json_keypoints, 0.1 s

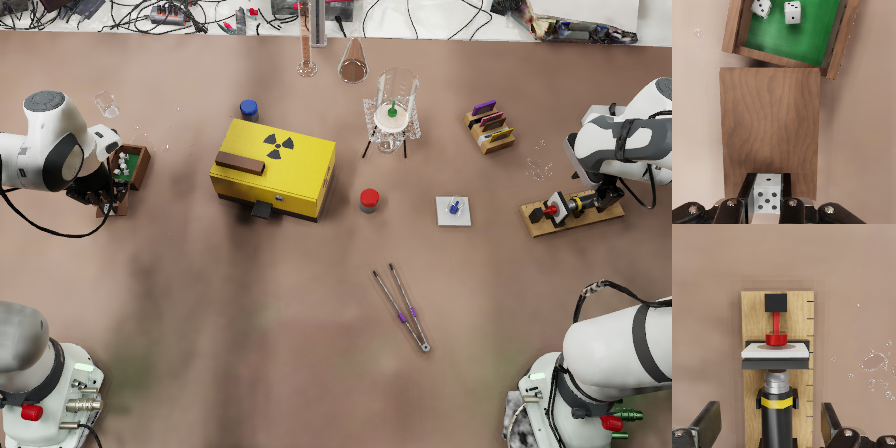R 420 -611 127, 0 0 -100, 96 26 0, 73. L 379 485 63, -9 1 -100, 11 -99 -2, 20. Camera -198 -30 1184, 44 -1 -90, 2 -100 2
{"right": {"points": [419.1, -611.0, 246.6, 374.6, -623.3, 126.4, 464.7, -598.8, 126.8]}, "left": {"points": [389.9, 484.4, 182.5, 381.2, 465.0, 62.7, 376.6, 505.2, 63.4]}}

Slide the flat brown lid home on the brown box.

{"left": {"points": [391.6, 482.7, 179.5, 383.1, 473.8, 59.7, 380.8, 493.7, 60.1]}}
